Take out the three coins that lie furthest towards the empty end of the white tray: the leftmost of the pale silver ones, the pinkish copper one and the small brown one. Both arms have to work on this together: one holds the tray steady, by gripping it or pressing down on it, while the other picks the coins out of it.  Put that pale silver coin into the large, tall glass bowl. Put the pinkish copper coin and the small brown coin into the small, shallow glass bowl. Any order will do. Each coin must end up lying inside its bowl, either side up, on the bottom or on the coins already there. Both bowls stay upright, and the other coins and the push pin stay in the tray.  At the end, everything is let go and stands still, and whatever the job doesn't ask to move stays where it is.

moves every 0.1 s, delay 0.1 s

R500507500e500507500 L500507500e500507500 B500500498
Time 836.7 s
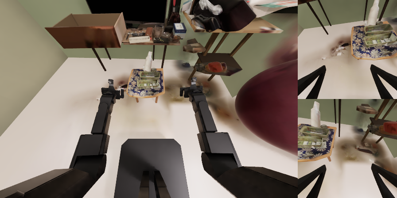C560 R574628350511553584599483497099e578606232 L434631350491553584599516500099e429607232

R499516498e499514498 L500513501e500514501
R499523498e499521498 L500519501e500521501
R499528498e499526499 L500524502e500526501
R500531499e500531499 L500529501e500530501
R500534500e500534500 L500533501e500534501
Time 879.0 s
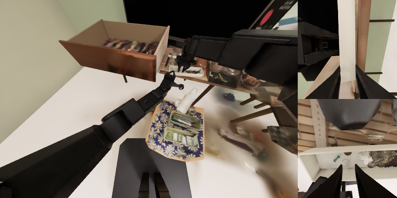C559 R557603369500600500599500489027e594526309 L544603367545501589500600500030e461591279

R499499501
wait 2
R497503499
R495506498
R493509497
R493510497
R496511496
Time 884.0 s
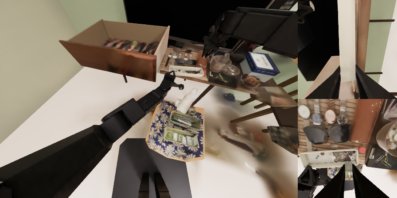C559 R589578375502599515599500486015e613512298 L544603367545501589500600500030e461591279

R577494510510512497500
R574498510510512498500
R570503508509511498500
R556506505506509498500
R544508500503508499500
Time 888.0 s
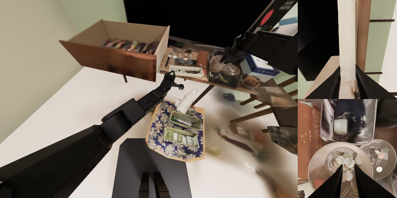C559 R631594382512594533595499468025e618522294 L544603367545501589500600500030e461591279

R492500504
R495500502
hold
hold
hold
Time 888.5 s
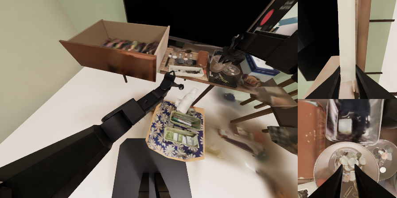C559 R628594383511594533595500469025e618522294 L544603367545501589500600500030e461591279

R500489500
R500479500
R500456502
R503439501
R485448495499497500500
R462469489494494500500
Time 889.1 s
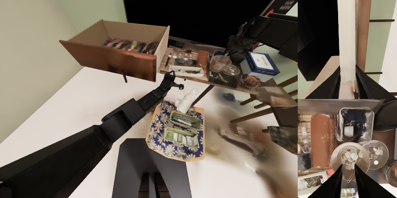C559 R626577383509594532595501468025e619515293 L544603367545501589500600500030e461591279

R439495486490489501500e497499503
R431508487490488501500e490505509
R424515490492489503495
R425518490492490502495
R429523489492492501492
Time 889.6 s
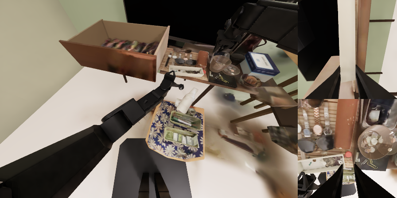C559 R599573377504598519598500479022e616512295 L544603367545501589500600500030e461591279

R433528489492494500492
R433529489492494501492
R433528490493494501494
R446528491494495500495
R458528492494495500495
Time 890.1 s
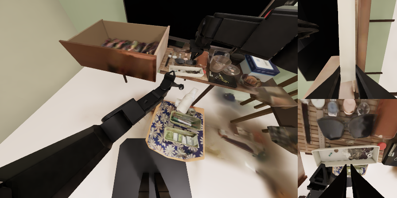C559 R566584374500600507599501486006e602517305 L544603367545501589500600500030e461591279

R480531494496498499500e481511509
R495534498e488512505
R506532499
R505531498
R502520498
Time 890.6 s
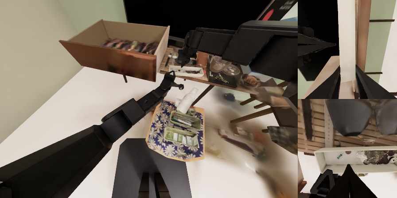C559 R557597372500600503599501489000e594523309 L544603367545501589500600500030e461591279

R501509498
R501503500
R502503500
R502502500
R502502500
R502502500
R502503500
R502502500
R501502500
R501502500
R502502500
R501502500
R501507502
R502512503
R502515503
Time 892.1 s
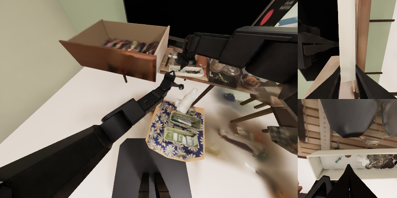C559 R557601372500600503599501490000e593525309 L544603367545501589500600500030e461591279

R502517501
R502515501
R502512500
R502511499
R501511499
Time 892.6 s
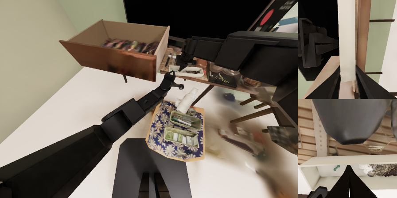C559 R558606373500600503599500489000e591528310 L544603367545501589500600500030e461591279

R500509499
R501508498
R501508497
R500508497
R500508493
R500508490
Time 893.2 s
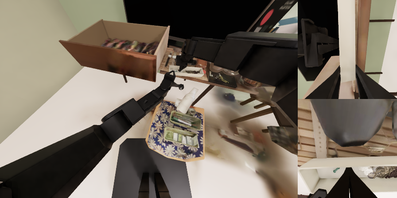C559 R558606374500600504599500489000e591528310 L544603367545501589500600500030e461591279

R500509486
R501508484
R505509484
R505509485
R505507486
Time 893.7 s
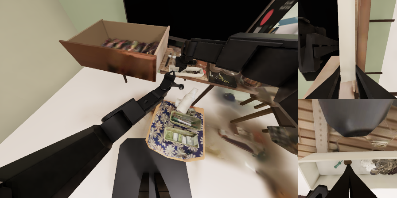C559 R557606371501600504599500490000e593528309 L544603367545501589500600500030e461591279

R504506486
R504497492
R504489498
R505482503
R505479505
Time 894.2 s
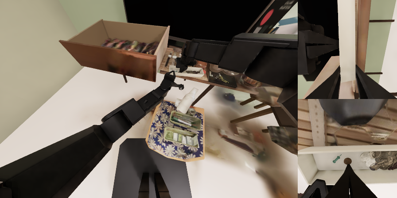C559 R557605367500600502599500490000e595528308 L544603367545501589500600500030e461591279

R505486505
R506496501
R506509500499501500500
R505517501498501500500
R505514501498501499530
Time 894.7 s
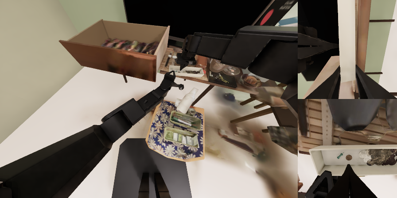C559 R557601370499600502599501490000e595525308 L544603367545501589500600500030e461591279

R503510499498501499530
R499504500499500500521
R500503500
R501503500
R500503499
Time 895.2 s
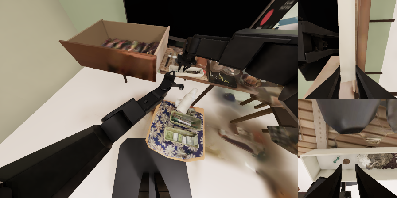C559 R558603370500600501599501489029e594526309 L544603367545501589500600500030e461591279

R500503499
R500503499
R500502499
R500503499
R500503499
R500502499
R500502499
R500502499
R500502499
R500502499
R500503499
R500502499
R500502499
R500502500
R497506499
R494510499
R494512498
R497511499
R501508501
R502508501
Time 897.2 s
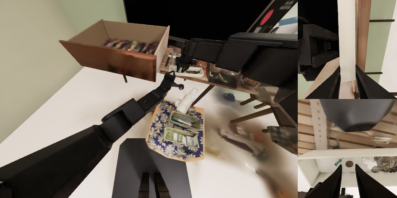C559 R556606369500600500599500489029e592528309 L544603367545501589500600500030e461591279

R500506500
R501506500
R501506500
R501506500
R501506500500500499495
R501506500500500499495
R500506499500500500492
R499506499500500500492
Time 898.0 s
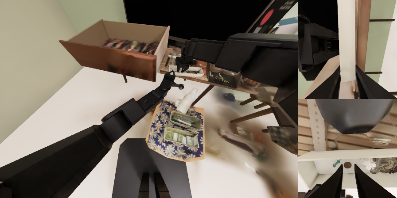C559 R557607370500600501599500489024e592529309 L544603367545501589500600499030e461591279

R499506499500500500492
R499506498500500500492
R498506498500499500493
R498506497500499500494
R498506497500499500495
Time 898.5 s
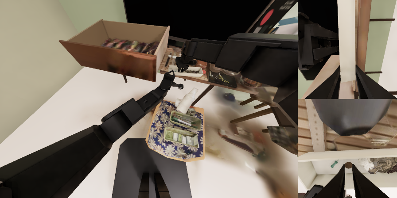C559 R557607370500600501599500488015e592529309 L543603368544501590500600499030e460591279

R499506498500499500495
R499506498499499500506
R499506498
R498506497
R498506497
R498506497
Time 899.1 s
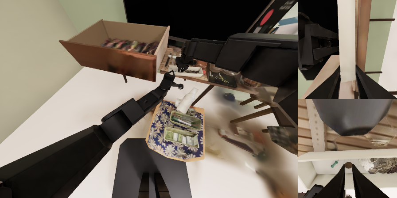C559 R557607370500600501599500489015e592528309 L543603368544501590500600499030e460591279

R498506497
R498506497
R498506497
R498506497
R498505497
R498505497
R498505498
R499505498
R498494499
R498482500
R501466504
R504453510
R524447516507502499500
R545453514508504499500
